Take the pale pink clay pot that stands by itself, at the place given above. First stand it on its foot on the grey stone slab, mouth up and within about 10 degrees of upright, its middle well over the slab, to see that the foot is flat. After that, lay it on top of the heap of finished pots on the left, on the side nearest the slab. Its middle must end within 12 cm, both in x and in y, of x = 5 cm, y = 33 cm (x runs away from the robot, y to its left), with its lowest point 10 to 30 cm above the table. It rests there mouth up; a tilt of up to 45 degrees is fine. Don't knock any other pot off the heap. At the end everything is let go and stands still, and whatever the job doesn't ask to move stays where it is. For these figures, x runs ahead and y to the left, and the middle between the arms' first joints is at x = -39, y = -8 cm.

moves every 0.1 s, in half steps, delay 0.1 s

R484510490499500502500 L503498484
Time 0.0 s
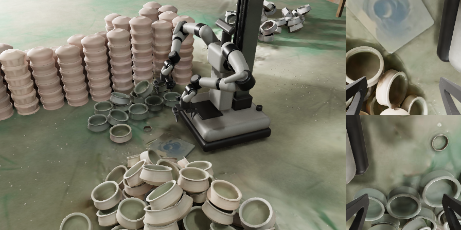C535 R488769706496600499406496467090e521683776 L517768624497600501595503531089e588682587

R471522479499500504500 L507496467498500499500
R443540457497500508490 L519496434495498496500
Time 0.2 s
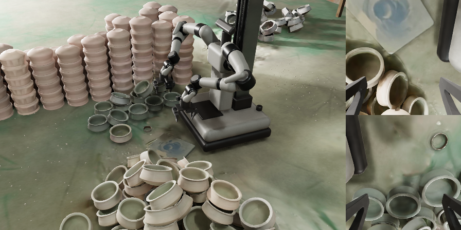C535 R485770705495600499405495468090e519685775 L518768623497600502596503530089e589681588

R428556439494498511490 L522492412493496495500
R417564429493498513486 L523486387489494496500e545446516
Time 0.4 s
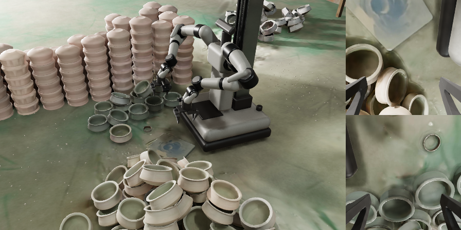C535 R476776701491600499405491469079e515691771 L520768616498600500596501530089e593678588

R418566425494498511492e454568433 L525484381489496496500e542448519
R417566422493498513488e460568427 L528484383491496495500
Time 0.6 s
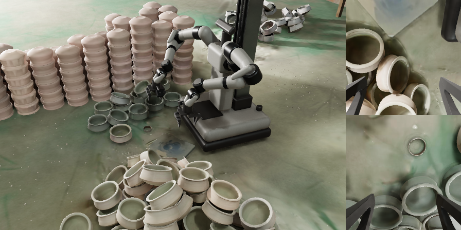C535 R467782695487599498406487469071e510698764 L522766604499600496595502530089e597673590

R416564420493496513492 L530486385492496493500
R417566422492496510488 L527486397491496495500
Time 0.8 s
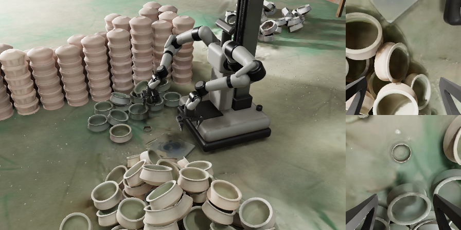C535 R457789688482598496407482469063e507704757 L525766594502600495595500530089e600670591

R418570425492498510493 L520484412492496497500
R419572429495498509492 L516490442
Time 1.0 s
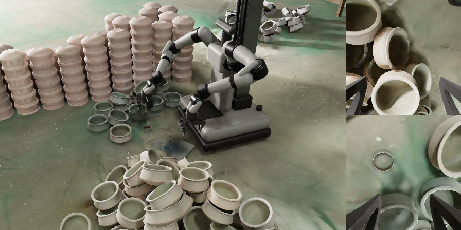C535 R447795682479597494408478469055e505711749 L527765586502600492595500531089e603669592

R421574430495496507500 L511494457
R436562442497498503500 L507496479
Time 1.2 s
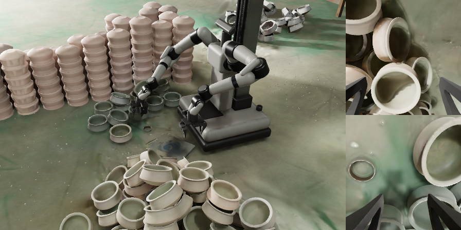C535 R436804677476597493408475469051e503718737 L527764582502600491595501531089e604668592

R451552453 L507496487
R479530469 L505498493
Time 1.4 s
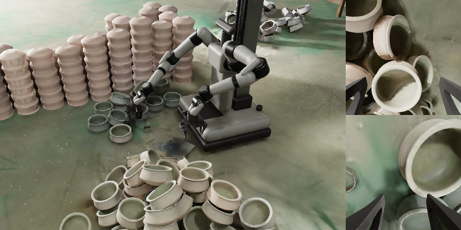C535 R431808674475597493408474469051e503720732 L527764581502600491595501531089e604668592

R503512480 L505498493
R508504488 L505498493
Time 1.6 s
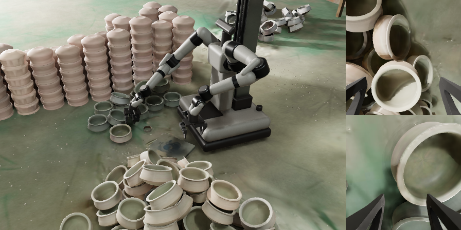C535 R431809673476597493408475470051e503721729 L527764581502600491595501531089e604668592

R505504491 L504498495
R505504491 L502498494
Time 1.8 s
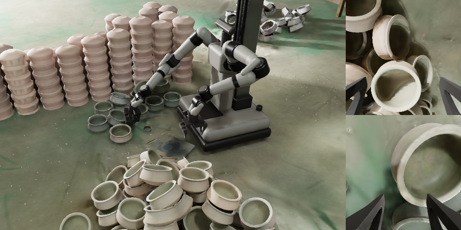C535 R431809673476597493408475470051e503721728 L528764581503600491595500532089e604668592

R507504492 L501498496
R504502495
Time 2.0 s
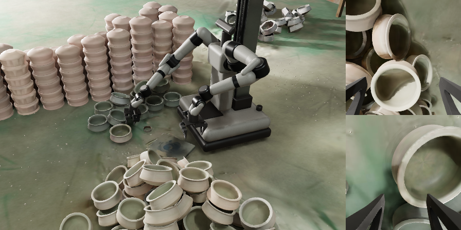C535 R431809672476597492408475469051e503721728 L528764581503600491595500532089e604668592

hold
hold
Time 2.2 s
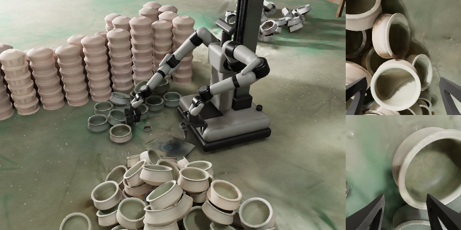C535 R431809672476597492408475469051e503721728 L528764580503600491595500532089e604668592

hold
R499524497501498496500
R498546495502498494500
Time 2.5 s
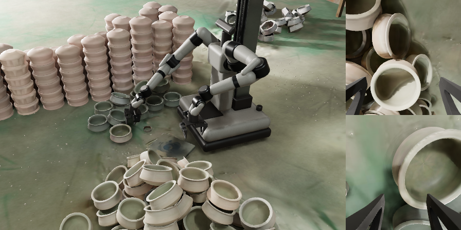C535 R431810672476597492409475468051e503722726 L528764580503600491595500532089e604668592

R501558492501500490500
R503558486501500490500
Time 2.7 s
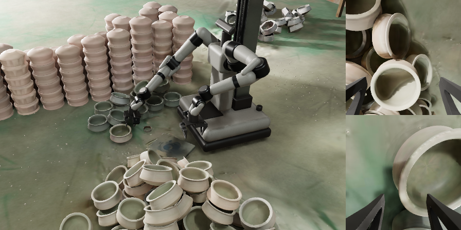C535 R430817673479598494408478468051e504723720 L528764580503600491595500532089e604668592

R508546484500500494494
R515540480497500497494
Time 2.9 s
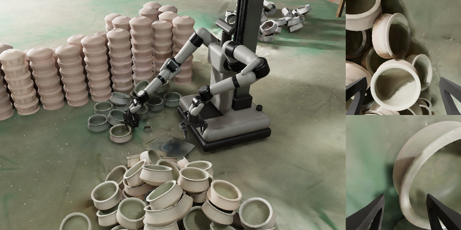C535 R430822673481598496407480468048e505724714 L528764580503600491595500532089e604668592

R514530484497500497495
R510524495
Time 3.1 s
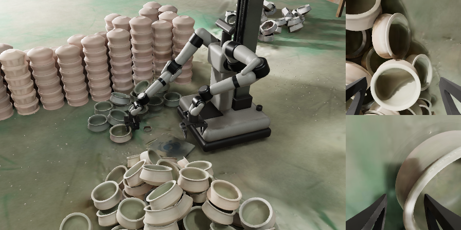C535 R430824671480598494408479468045e506726711 L528764580503600491595500532089e604668592

R509514499499500497491
R507508498499500497492
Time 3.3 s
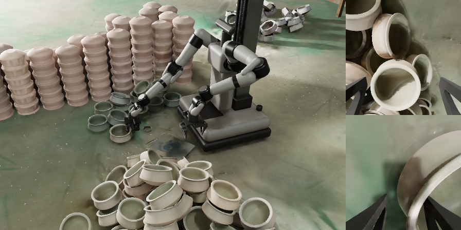C535 R432827671481598494407481468040e507727710 L528764580503600491595500532089e604668592

R502500501500500500460
R497498501500500500464
